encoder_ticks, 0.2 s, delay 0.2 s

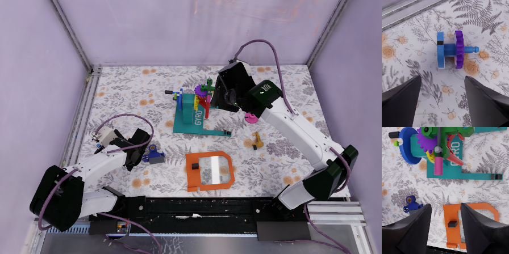R joints 39 86 93 -56 14 45, 309 -65 286, 67 23 -71, -4 -94 -35, 40. L joints -33 69 30 -45 -64 -83, 219 352 90, 48 77 -43, 86 -51 4, 56. Camera -194 15 965, 51 2 -86, 1 -100 -1
2495,3031,3107,1414,2211,2558,40,1675,2833,2391,1532,1320,1105,56

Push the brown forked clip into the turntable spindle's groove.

2495,3031,3107,1414,2211,2558,41,1676,2826,2376,1549,1290,1099,56
